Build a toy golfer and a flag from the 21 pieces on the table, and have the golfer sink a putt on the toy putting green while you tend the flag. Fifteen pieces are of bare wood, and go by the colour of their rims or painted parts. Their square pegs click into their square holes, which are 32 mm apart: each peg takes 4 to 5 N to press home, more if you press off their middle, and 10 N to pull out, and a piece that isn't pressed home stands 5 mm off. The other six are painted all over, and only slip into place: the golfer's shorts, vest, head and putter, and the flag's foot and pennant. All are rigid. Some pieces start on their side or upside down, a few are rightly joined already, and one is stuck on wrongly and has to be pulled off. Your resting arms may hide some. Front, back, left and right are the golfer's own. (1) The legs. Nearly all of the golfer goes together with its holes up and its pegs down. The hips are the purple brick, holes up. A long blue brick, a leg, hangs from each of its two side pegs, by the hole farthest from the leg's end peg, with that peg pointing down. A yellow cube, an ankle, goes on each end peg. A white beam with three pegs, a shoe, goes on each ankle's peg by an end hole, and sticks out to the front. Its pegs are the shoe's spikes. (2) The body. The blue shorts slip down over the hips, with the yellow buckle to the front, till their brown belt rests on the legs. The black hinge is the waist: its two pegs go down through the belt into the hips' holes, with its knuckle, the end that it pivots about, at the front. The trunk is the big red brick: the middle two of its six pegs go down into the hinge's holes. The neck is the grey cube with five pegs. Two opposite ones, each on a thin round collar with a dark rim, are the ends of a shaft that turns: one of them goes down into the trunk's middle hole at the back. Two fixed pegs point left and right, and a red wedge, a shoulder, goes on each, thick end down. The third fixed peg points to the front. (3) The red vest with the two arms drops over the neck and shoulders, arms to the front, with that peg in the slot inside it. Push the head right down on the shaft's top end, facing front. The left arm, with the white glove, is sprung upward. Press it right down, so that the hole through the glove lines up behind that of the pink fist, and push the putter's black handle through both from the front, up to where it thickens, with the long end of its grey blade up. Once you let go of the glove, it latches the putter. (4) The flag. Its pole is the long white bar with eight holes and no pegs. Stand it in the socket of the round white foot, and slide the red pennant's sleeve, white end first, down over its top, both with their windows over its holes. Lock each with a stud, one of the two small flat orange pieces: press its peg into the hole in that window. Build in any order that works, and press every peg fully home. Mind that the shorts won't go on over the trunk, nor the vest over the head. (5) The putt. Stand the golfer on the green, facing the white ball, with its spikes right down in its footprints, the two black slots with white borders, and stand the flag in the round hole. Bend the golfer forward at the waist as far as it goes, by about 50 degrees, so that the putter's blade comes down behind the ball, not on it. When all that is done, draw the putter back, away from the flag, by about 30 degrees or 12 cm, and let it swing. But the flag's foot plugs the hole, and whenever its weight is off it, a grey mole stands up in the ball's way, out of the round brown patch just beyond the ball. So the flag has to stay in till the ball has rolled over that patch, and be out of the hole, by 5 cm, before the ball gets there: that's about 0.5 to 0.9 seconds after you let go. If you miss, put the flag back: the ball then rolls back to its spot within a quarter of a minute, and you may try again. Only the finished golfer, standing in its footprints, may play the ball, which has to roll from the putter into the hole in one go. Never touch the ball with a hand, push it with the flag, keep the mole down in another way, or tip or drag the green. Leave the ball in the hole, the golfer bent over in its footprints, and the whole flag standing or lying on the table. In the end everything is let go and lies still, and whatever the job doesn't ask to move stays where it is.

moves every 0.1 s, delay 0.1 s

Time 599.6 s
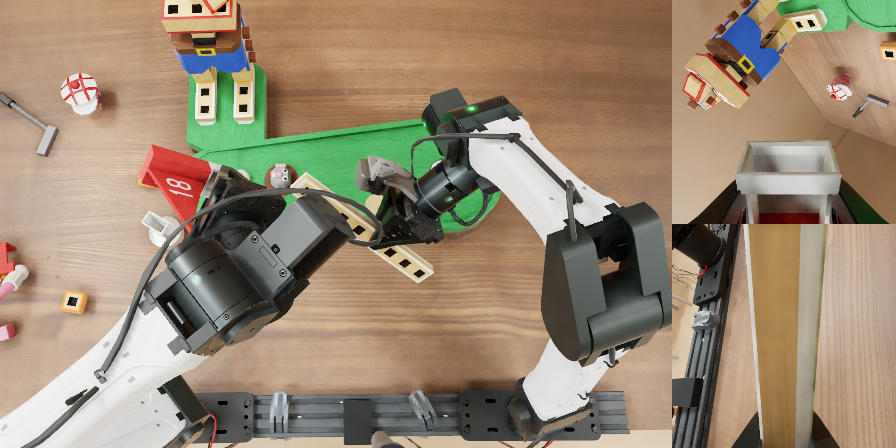C573 R508695304430557456490553584016 L464651312467551579447559439038

R454496492499488514490 L484498499497509513490
R457497493499489514490 L488501499497508511490
R461497493498490513490 L491504500497507510490
R466498494498491511490 L492504499497506508490
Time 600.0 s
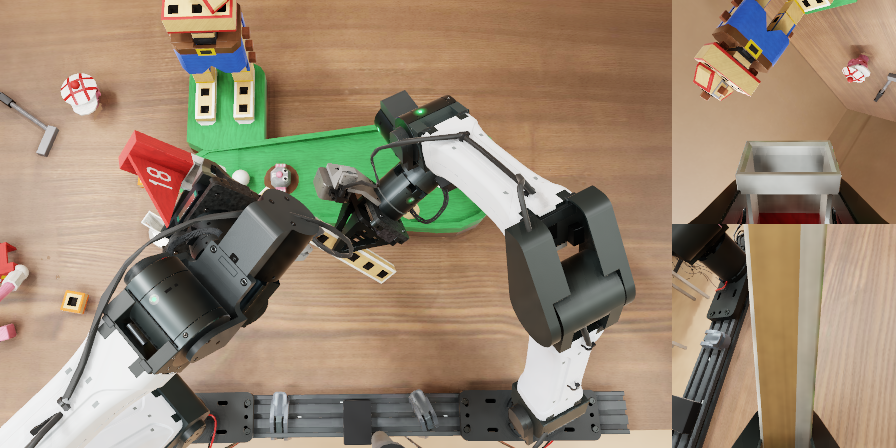C573 R496695301431550447474550582016 L460648313468548582438554444038

R476499496498494508490 L494505499497505506490
R485499498498497506490 L498511498497504505490
R491500498497499504490 L501516498497504506490
R493500499497499503490 L502516498497503505490
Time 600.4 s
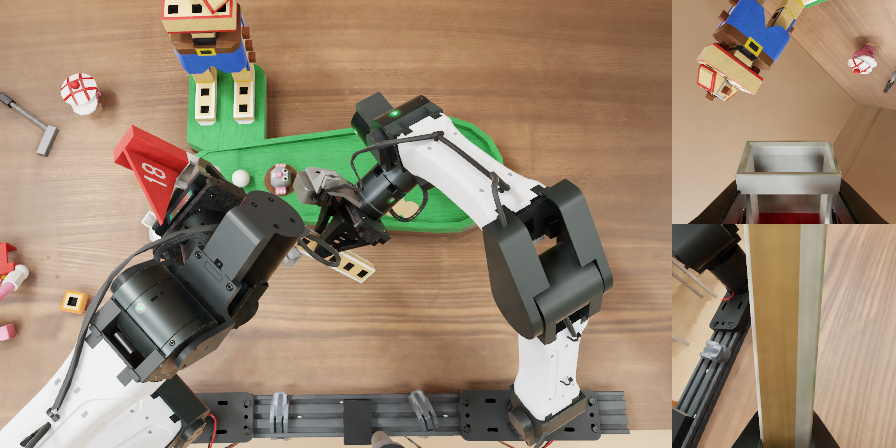C573 R492694301431547445467548582016 L459649313468547582433550446038

R493501499497499503490 L502514498497501503490
R493501499497499502490 L502512498
R493501499496500502490 L503514498498500502490
R493501499496500502490 L503516498498500502490
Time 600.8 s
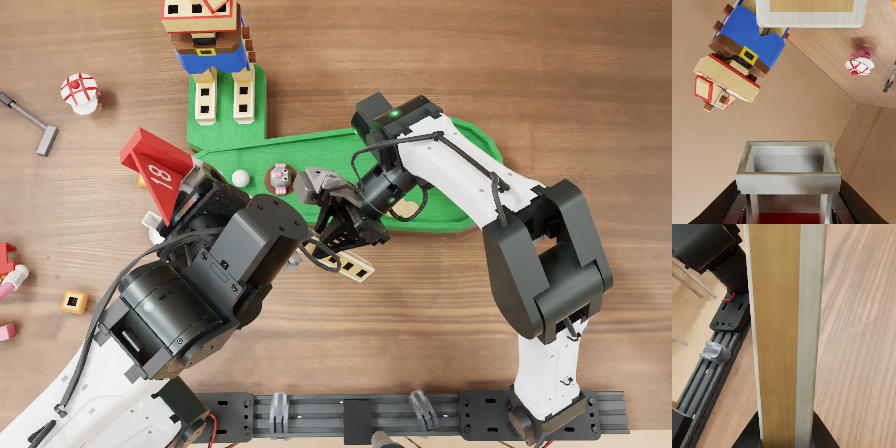C573 R492694301431547445467547582016 L460652312468548582430547446038

R494501499496500502490 L503517498498499502490
R494502499496500502490 L502514498
R494502499496500502490 L501511499
R494502499496500501490 L499509498
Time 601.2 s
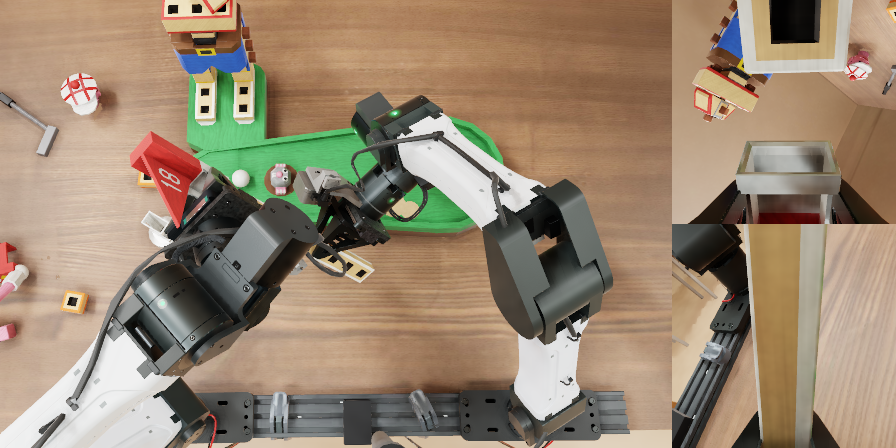C573 R491694301431546445467547582016 L461654312468548581429545446038

R494502498496500501490 L498508498
R494502499497500501490 L498508498
R494502499496500501490 L499507498
R494502498496500501490 L499507498
R494502499497500501490 L499507499
R494502499496500501490 L498507499
R494502498496500501490 L498507499
R494502499496500501490 L498507498
R494502499496500501490 L499507498
R494502499497500501490 L498507499
R494502499497500501490 L498507499
R494502498496500501490 L498507498
R494502498496500501490 L499507498
R494502498496500501490 L498507499
R494502498496500501490 L498507499
R494502498496500501490 L498507498
R494502499496500501490 L498507498
R494502498496500501490 L498507499
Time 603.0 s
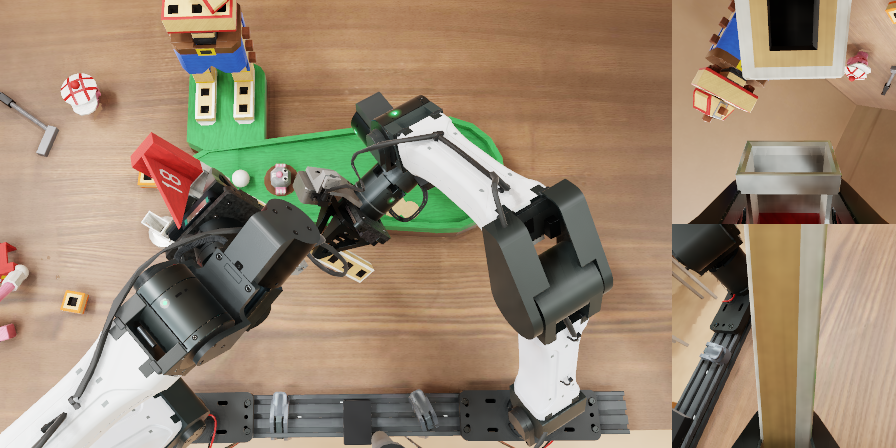C573 R491694301430546445467547581016 L461654312468548581429545445038

R494502499497500501490 L498507499
R495502499497500501490 L498507498
R495502498497499501490 L499507498
R495502498497499501490 L498507499
R495502499 L498507499
R495502499 L498507499
R495501499 L498507498
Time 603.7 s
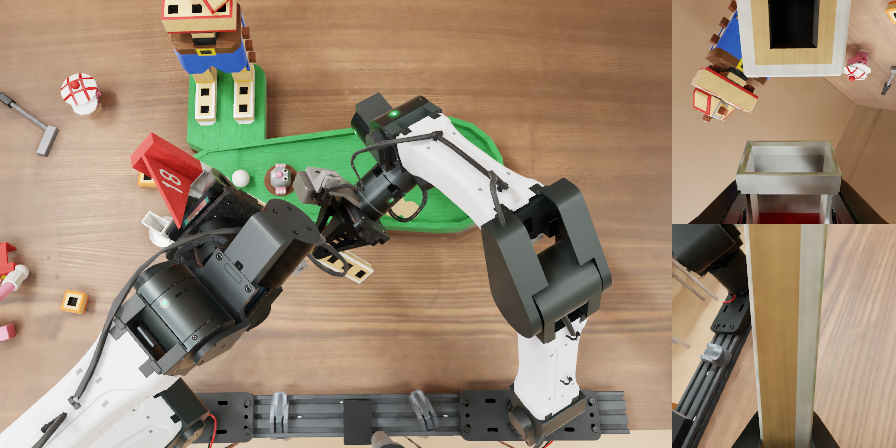C573 R491694301430546444467548581016 L461654312468548581429545445038

R495501499 L499507498
R495500499 L498507499
R495501499 L501509498
R495501499 L504510497
R495501499 L505511497501499501490
R495501499 L505511497
R495501499 L504511497502497500490
R496500499 L504510498502497500490
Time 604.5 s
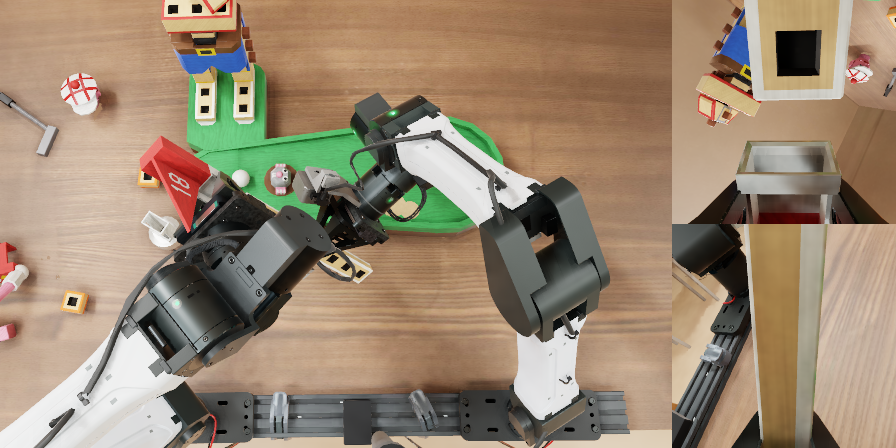C573 R491695301430545444466549581016 L464656312468548582428545446038

R497499499 L501509498502497500490
R498499500 L499508498
L498507498
L498507498
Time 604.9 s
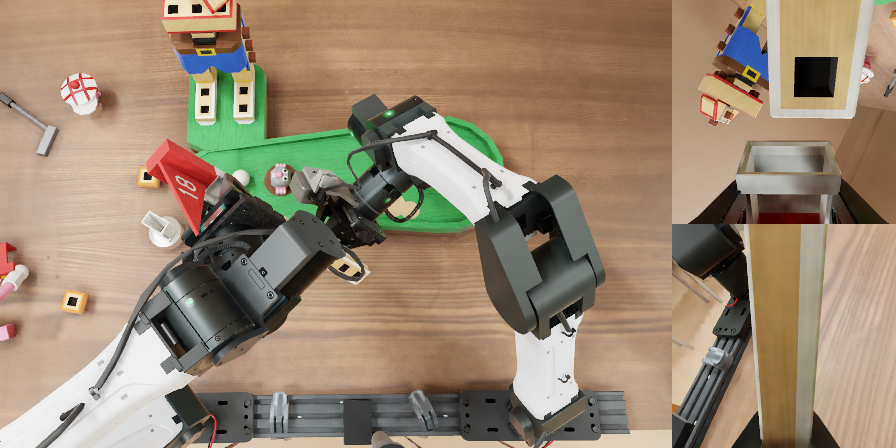C573 R490695300430544443466549580016 L465656311467547582429546446038

L498507499
L498507499
L498507498
L498507498
L498507499
L498507499
L498507499
L498507498
L498507499
L499504499
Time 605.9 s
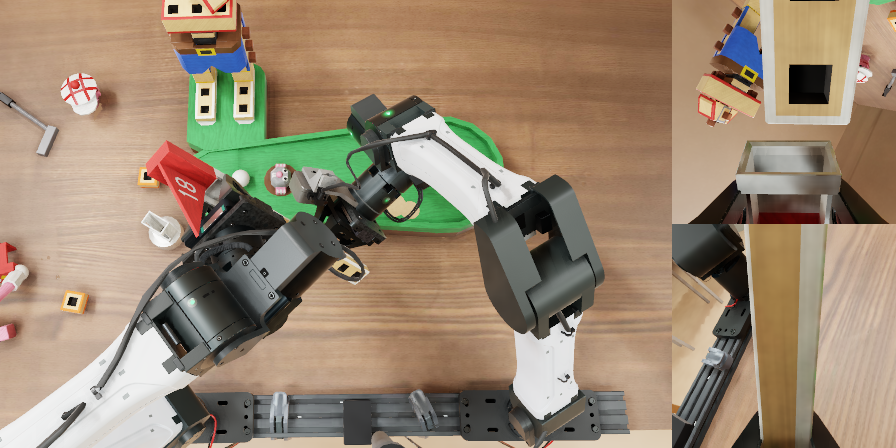C573 R490695300430544443465549580016 L464657311467546582429545446038

L499504499
L499504499
L499504499
L499503499
L499503499
L500502499
L500502499
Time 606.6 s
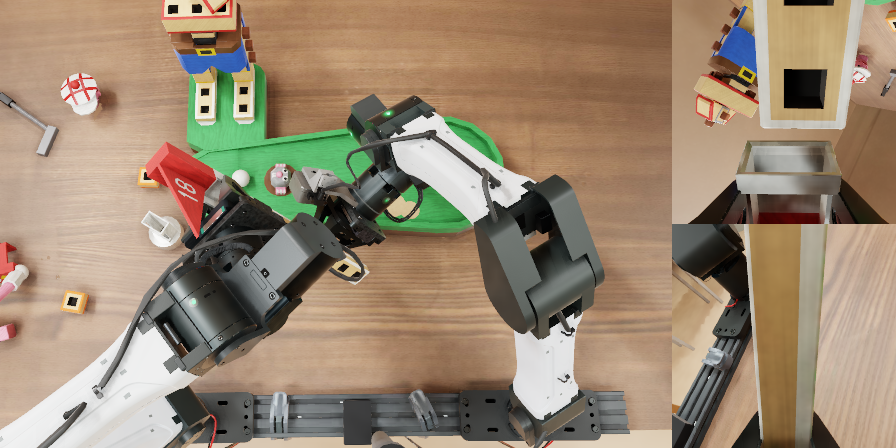C573 R490695300430544443465549580016 L464658311466546582429545445038

L500502499
L500502500
L499502500
L499502500
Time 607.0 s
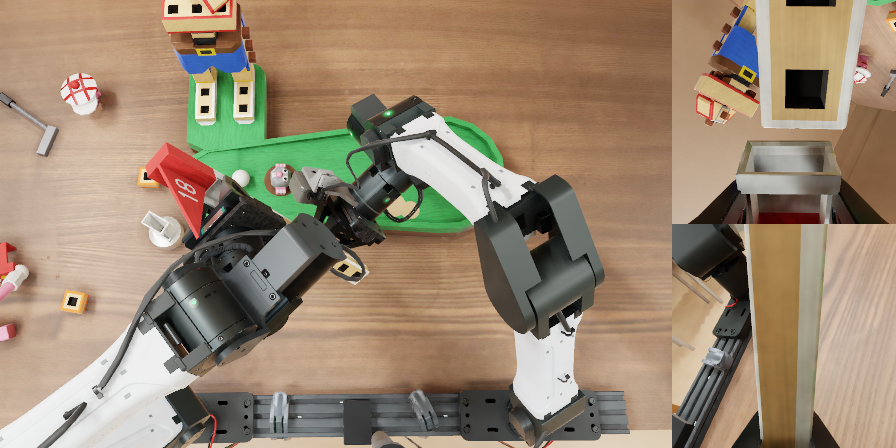C573 R490695300430544443465549580016 L464658311466546582430546445037

L498505500498500501490
L498507501496499501490
L498507501496499501490
L500506501497500501490
L499502501
L499502501
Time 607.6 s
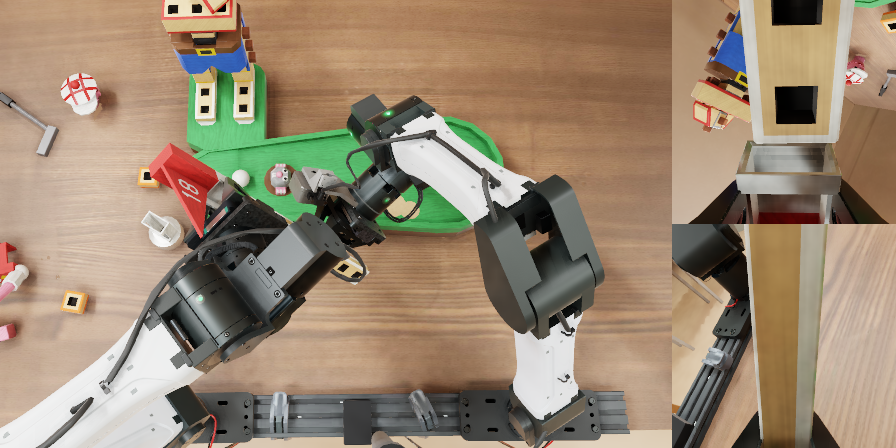C573 R490695300430544443465549580016 L464659311465547581429543444037

L499502501
L499502500
L499502500
L499502501
L499502501
L499502501
L499502500
L499502500
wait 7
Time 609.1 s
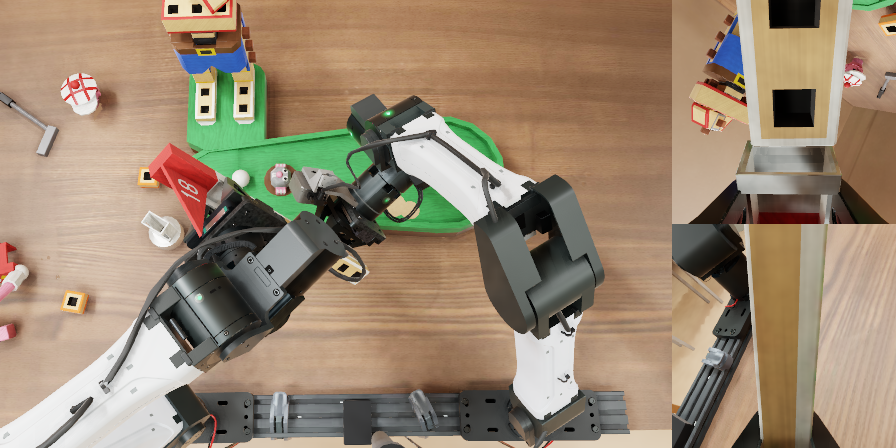C573 R490695300430544443465549580016 L464659311466548581429543444037

hold
L499499500501499500490
L499498500502498500490
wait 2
L499497501
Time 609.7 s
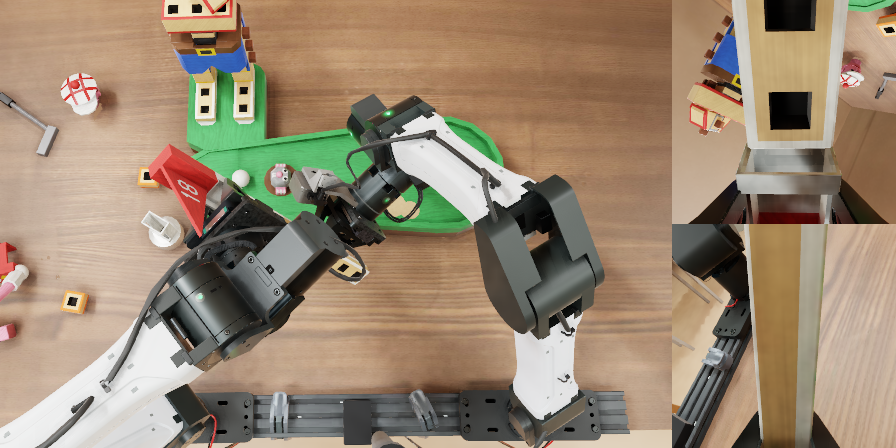C573 R490695300430544443465549580016 L464660311465548580430543444037

L499497500
L500498500
hold
hold
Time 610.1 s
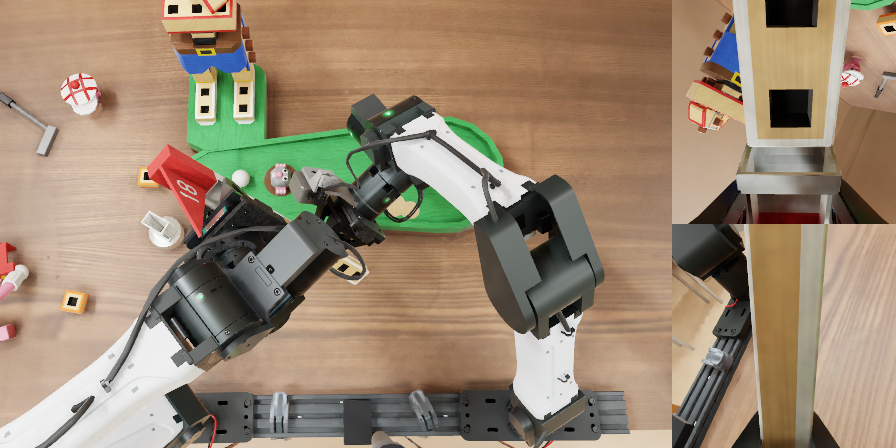C573 R490695300430544443465549580016 L464660311465548580430543443037

hold
hold
L502501500500500500490
L503504500
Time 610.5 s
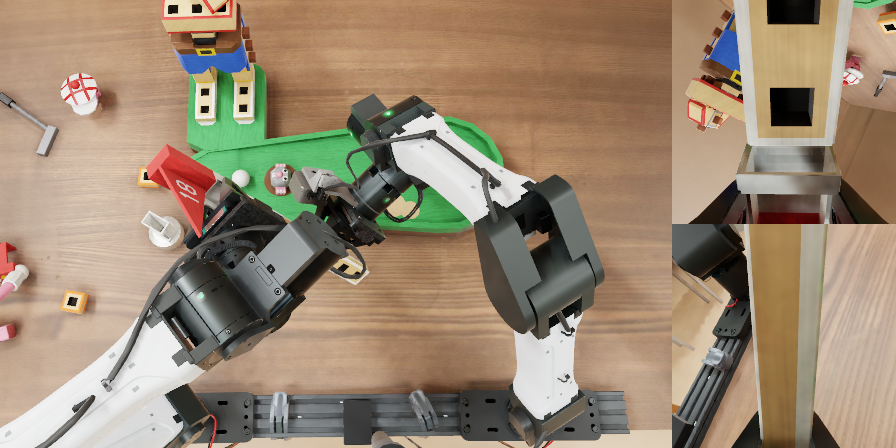C573 R490695300430544443465549580016 L464660311464547580430544443037

L503504500
L505505499
L506506498
L505506498
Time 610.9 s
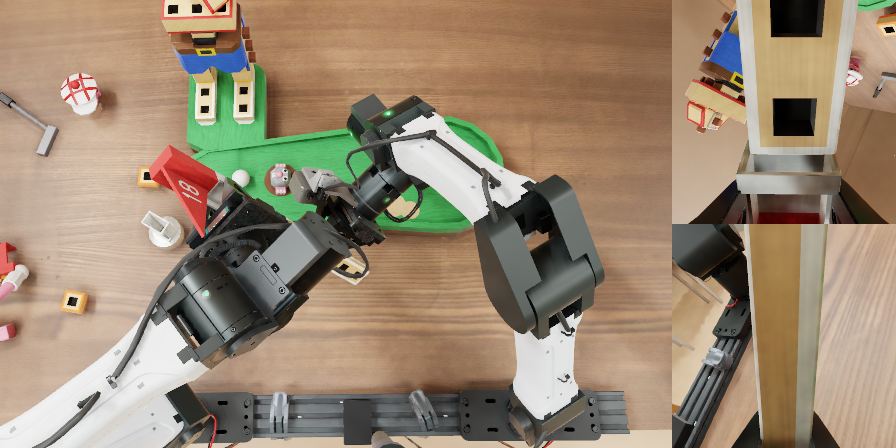C573 R490695300430544443465549580016 L465661311464548580431544443037

L502504499
L501503499
L501503499
L501503499
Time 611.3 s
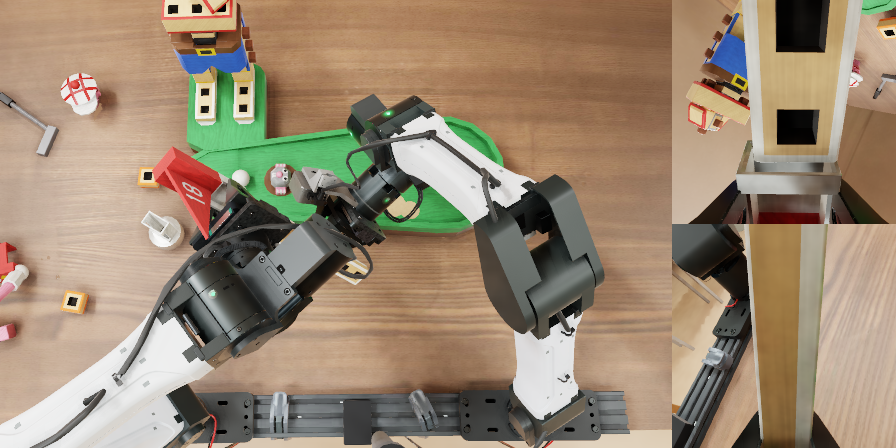C573 R490695300430544443465549580016 L465661311464547580431544443037

L501504499
L501503499
L501503499
L502502499
L502502499
L502502499
L502502499
L502502499
L502502499
L502503500
L502503500
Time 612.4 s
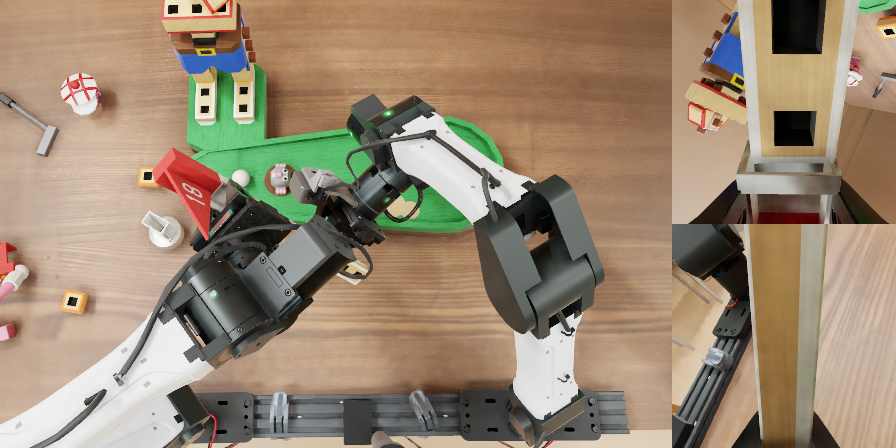C573 R490695300430544443466549580016 L465661311463547580431544443037

L502503500
L501503500
L501503500
L502502500
L502502500
L502502500
L502502500
L502502500
L502502500
L502502500
L502501499500501499490
L502500498502501500490
L501500498502502500490
L501500499501503499490
L501500499500503498490
hold
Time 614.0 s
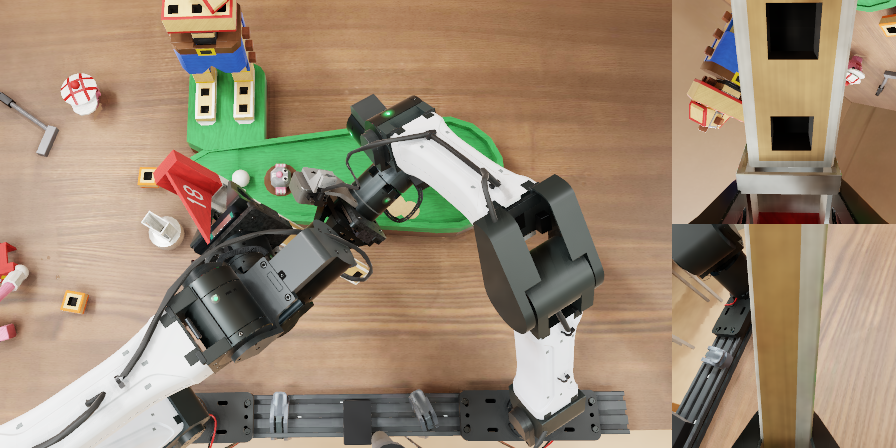C573 R490695300431544443466549580016 L465662311464545582430545444037

hold
hold
hold
hold
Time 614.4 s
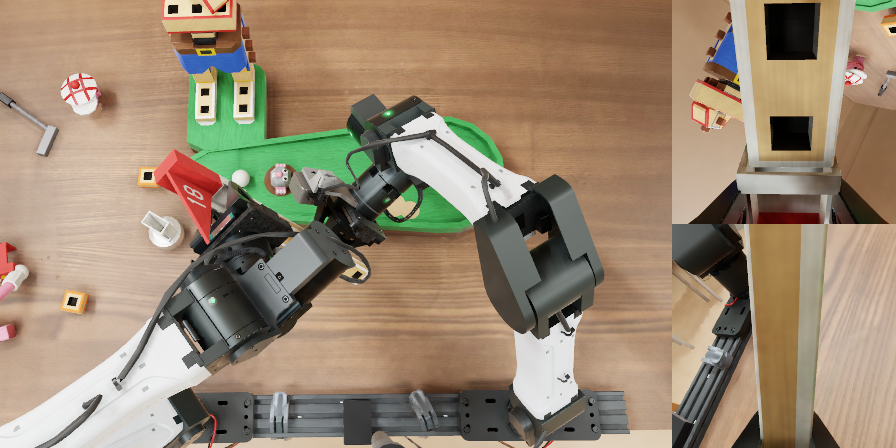C573 R490695300431544443465549580016 L465661311465545582429545445037

hold
hold
hold
hold
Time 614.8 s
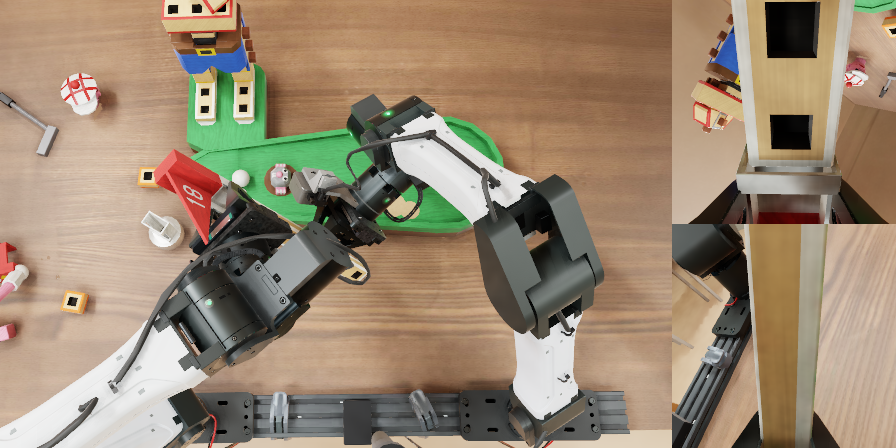C573 R490695300431544443465549580016 L465661311465545582429545445037

L501501499
L502500498501500500490
L500501498
L500501499
L500502499
L500502499500500501490
L501502499
L501502499
